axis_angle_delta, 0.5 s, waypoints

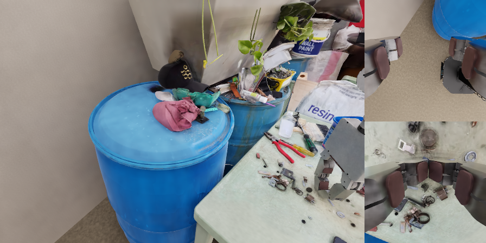R 439 -511 3, 1 0 -100, -99 13 -1, 12. L 267 511 272, 30 -2 -96, 0 -100 2, 102. Base. Camera 56 -1 578, 83 0 -56, 0 -100 0

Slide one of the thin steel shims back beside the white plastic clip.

right position: 1.7 -0.5 0.0; rotation: -0.13 0.23 -0.96 1.3; gripper: 1.3
left position: 0.0 0.0 0.0; rotation: -0.18 -0.96 0.22 0.1
base: 0.0 0.0 0.0
